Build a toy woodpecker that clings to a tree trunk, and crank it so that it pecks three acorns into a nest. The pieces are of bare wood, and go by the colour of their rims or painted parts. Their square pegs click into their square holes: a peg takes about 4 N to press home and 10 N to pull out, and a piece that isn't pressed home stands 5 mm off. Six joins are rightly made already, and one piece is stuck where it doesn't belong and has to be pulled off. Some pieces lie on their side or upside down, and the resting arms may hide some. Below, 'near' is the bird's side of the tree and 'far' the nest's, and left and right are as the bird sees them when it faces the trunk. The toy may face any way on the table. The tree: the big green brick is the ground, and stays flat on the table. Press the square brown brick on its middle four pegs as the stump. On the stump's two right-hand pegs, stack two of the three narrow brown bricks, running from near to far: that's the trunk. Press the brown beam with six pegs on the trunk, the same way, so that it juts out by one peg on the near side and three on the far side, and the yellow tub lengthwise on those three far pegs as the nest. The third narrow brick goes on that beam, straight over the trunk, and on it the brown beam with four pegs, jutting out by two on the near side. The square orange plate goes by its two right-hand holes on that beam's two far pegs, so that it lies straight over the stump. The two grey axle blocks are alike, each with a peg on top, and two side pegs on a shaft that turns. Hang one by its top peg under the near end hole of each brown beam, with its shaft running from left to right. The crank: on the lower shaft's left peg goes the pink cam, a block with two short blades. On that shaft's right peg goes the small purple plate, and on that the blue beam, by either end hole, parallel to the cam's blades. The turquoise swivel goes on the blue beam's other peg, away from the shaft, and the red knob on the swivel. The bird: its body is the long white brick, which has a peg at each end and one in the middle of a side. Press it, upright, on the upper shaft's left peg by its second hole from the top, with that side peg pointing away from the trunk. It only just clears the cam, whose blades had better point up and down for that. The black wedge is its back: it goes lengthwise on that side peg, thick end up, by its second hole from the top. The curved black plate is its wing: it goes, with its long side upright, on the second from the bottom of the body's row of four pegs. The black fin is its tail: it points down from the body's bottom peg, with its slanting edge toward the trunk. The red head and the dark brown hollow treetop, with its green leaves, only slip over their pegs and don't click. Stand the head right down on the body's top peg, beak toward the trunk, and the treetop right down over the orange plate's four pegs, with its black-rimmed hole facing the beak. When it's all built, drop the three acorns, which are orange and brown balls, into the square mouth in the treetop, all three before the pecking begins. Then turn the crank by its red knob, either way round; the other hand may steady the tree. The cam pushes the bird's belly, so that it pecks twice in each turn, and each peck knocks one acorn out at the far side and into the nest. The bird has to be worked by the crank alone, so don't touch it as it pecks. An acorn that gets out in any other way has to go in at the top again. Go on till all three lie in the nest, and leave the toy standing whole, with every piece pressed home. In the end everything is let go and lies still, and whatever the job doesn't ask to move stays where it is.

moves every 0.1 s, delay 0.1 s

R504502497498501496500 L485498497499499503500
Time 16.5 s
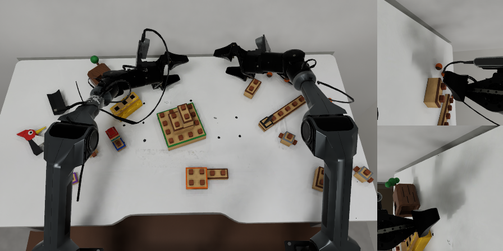C564 R529681396419541542547588506100 L496685394587525541530405496100

R509505494495503492500 L471495494497498507500
R513506492493504488500 L460492491496497510500
R510500495496503491500 L468489496498497507500
R509497495497504491500 L469486496499497508500
R509498494496504490500 L467486494498497509500
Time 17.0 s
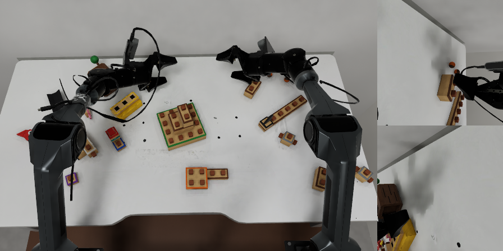C564 R532684393425552541556583498100 L485684391584535542538408501100

R510499492495505488500 L462485490497498511500
R507498495497504491500 L472488493498498508500
R506498495497504491489 L469488494498497509500
R507498494497505490489 L466488493497497511500
R508498493496506488495 L461486490496497513500
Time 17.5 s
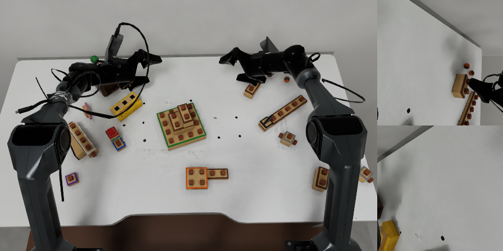C564 R536685391435564541567574490092 L473680388577547543549413506100

R506497495497504491500 L471488493498497510500
R507497496498505490492 L469489493497497510490
R508498495497505489492 L466489491496497511490
R509497494497507488500 L462488489496496514495
R509497493497508487492 L458486489496496515495
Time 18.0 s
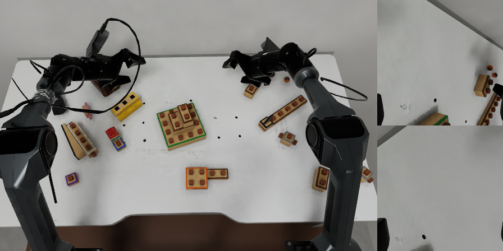C564 R539686388448576540576562481082 L459677385567561543562423512091

R510497494498508486492 L456487489496496515495
R509498494498508487500 L459489490496496514500
R510498494499508487491 L458489490496496515494
R511498494499509486492 L457489491496495516494
R510497495499508487500 L459490491497495515500
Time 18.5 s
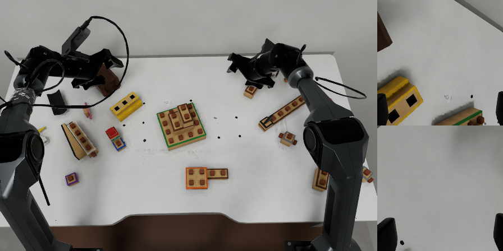C564 R542687385467585541584546470069 L441674381550576542576438521083

R511497496500508486492 L458492491497495515493
R511498495500509486492 L456495491496495515493
R511498493500508487500 L458496492496495514500
R511499492499508487500 L457498492496495514500
R512500492499508486500 L456501492496495514500
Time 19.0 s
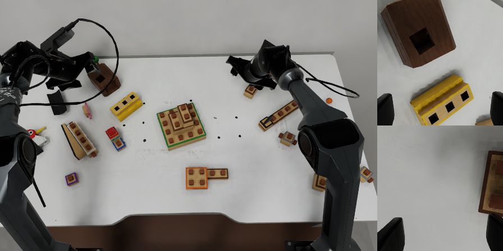C564 R546687384489590543587530460060 L424674376531587538585457529075

R512501492499508486500 L457502492496495514500
R513502493500508486500 L457506492496494514500
R513504493500508486500 L457510493496494514500
R514505494500508486500 L458513494495495514500
R514510496501509484500 L460519495495495514500
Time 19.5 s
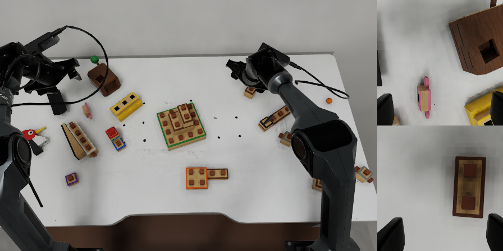C564 R550688382510590543586515451060 L407677372512594533590476537075

R514515499501509483500 L461525496495495513500
R512516499500508486500 L470520499497496510500
R510515502500505491500 L475521500497496508500
R508510505500503495500 L480522500498497507500
R506506506501501497500 L484519501498497506500
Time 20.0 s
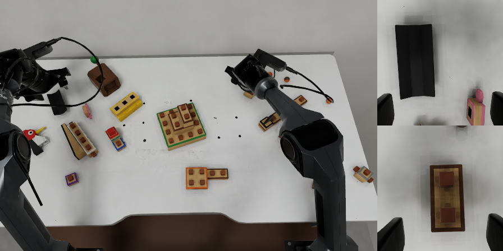C564 R553694382528586543583501444060 L395685370497596527590491542075

R504503504 L487518502499498506500
R503500503 L490516502499498505500
R503499501 L492515503499499504500
R502499501 L493513503499499503500
R502499501 L495511503
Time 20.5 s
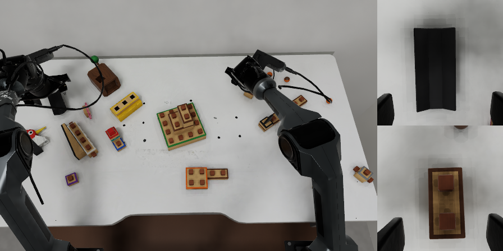C564 R554696382529586543583500444060 L391692370490597523590498544075

R502499501 L496509505
R502499501 L497507506
L497508506
L497506505
L497503505
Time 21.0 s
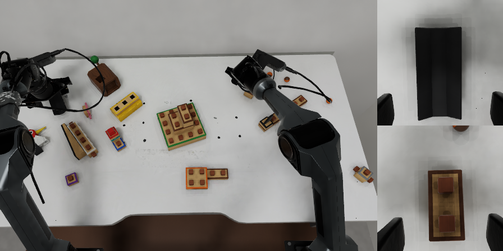C564 R554695383530585543583500444060 L390696370489597522589500545075

L497501504
L498500504
L498500504
L498499504
L498499503
L499499502
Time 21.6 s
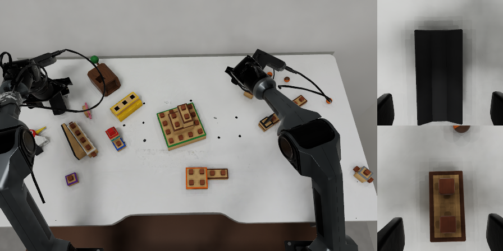C564 R554695383530585544583500444060 L390697371489597522589500545075

L499499502
hold
hold
hold
hold
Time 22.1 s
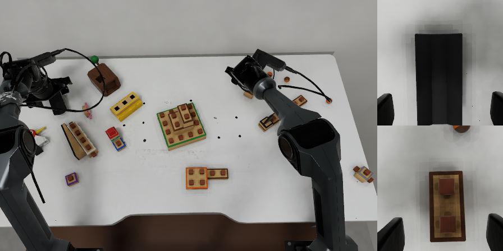C564 R554695383530585544583500444060 L389697371489597523589500545075

R503507503 L498507501
R506514505499501500500 L497514503500499501500
R506513505 L497514503
R505513505 L498514503
R503510506 L498513503
R502509507 L498512503
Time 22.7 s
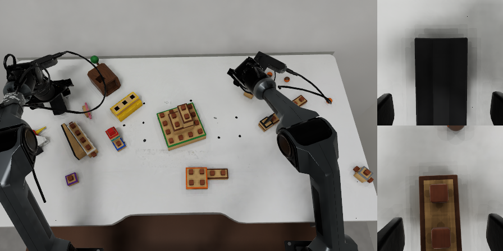C564 R557700384531586541582498442060 L389701372488596523589500546075

R500506506 L499509502
R500505506 L499507502
R500505506 L499506502
R500506507 L499507503
R501507507 L499508503
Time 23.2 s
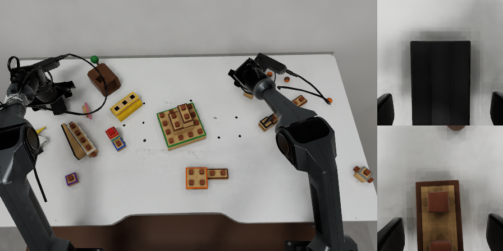C564 R558703385531586541581498442060 L388705373488597523589501545075

R500506506 L499507502
R499504505502499501460 L499504501500500500460
R498501504502499501460 L499502501500500500460
R498499503502499501460 L499500501500500500460
R499500502501499500470 L499500500500500500460
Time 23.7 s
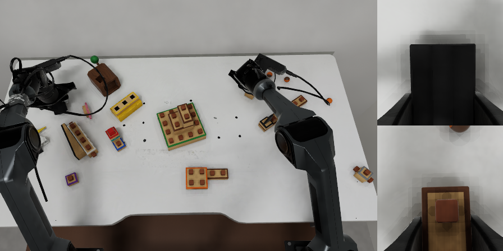C564 R558705386531586541582498442031 L388707374488597523589501545043

R499500502501499500470 L500500500500500500460
R499500502501499501470 L500500499500500500460
R498500501
hold
hold
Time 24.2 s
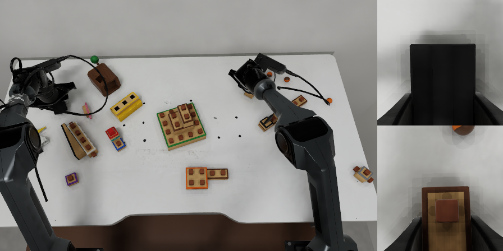C564 R558705387530585543582499443031 L388707374488596523589501545043

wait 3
R500487499 L500487499
R500473499500499500490 L500474499501499500490
R487459491500493500490 L509460488502496501490
R474448485501486500490 L517450479505493501490
R465452480501483499490 L523457471504492500490
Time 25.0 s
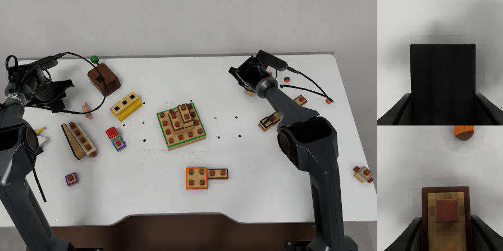C564 R557698386528585544584500446031 L388700372486596524588500548043

R460463478500482499490 L529469470504493500490
R463473478499484499490 L529479472503494499490
R465478478499484499490 L528485472503494499490
R465478478499483499490 L526487473502495499490
R467479481500484500490 L524489477502496500490
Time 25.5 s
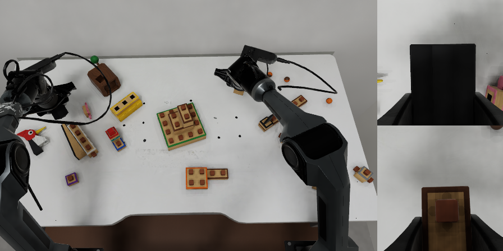C564 R543685378518585549594499466031 L398689359484595526582498557043

R464479481501483500490 L523493478502497500490
R462479481501482501490 L522496478502497499490
R465481483501483501490 L519497481
R464481482501483501490 L518500484500498499490
R462481481502483500490 L517503485
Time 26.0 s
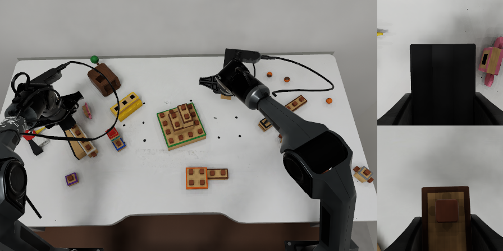C564 R530679370507586551599499488031 L406687349483595526579497561043

R464483481502484500490 L516505486
R462483481502483501490 L512509490498500500490
R461483480501483501490 L510512493497499499490
R467485483501485501490 L508511496
R466486482501486501490 L506516497
